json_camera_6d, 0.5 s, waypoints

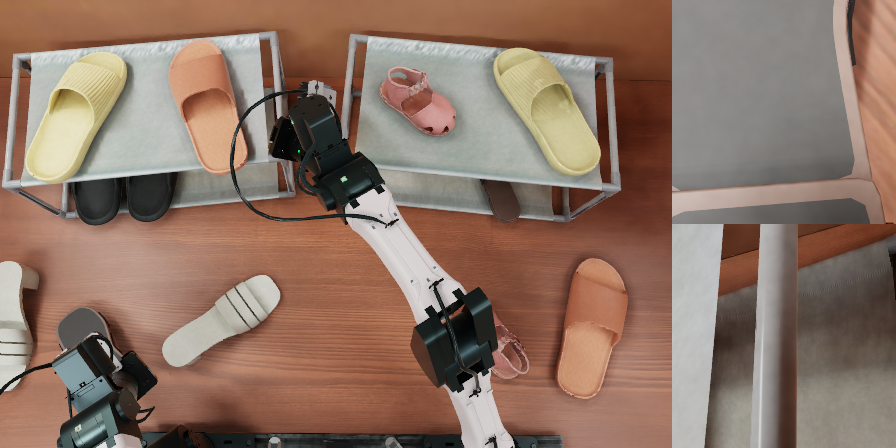R -94 -171 856, -49 -47 73, 80 8 59, 12. L -370 267 846, -35 9 93, 72 -61 33, 53. Camera 969, 0 -28 -96
{"right": {"position": [-0.094, -0.171, 0.856], "rotation": [0.340, -0.876, -0.341, 0.804, 0.083, 0.590], "gripper": 0.012}, "left": {"position": [-0.370, 0.267, 0.846], "rotation": [-0.601, -0.784, -0.154, 0.718, -0.615, 0.327], "gripper": 0.053}}

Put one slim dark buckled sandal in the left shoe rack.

{"right": {"position": [-0.094, -0.171, 0.855], "rotation": [0.338, -0.878, -0.339, 0.804, 0.083, 0.589], "gripper": 0.000}, "left": {"position": [-0.380, 0.250, 0.826], "rotation": [-0.591, -0.779, -0.211, 0.709, -0.626, 0.325], "gripper": 0.032}}
